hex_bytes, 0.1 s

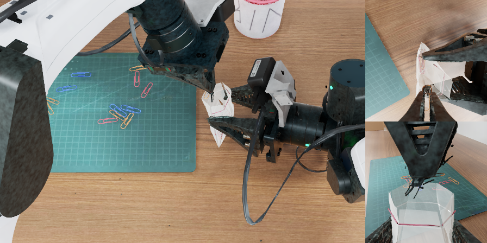R 37 645 390, -92 19 35, 36 2 93, 48. L 13 593 402, 36 93 -7, 86 -36 -36, 7. Camera 715, -3 87 50, 100 3 0

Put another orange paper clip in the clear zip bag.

8008008008008008008A47FD7FB803800800800F8C
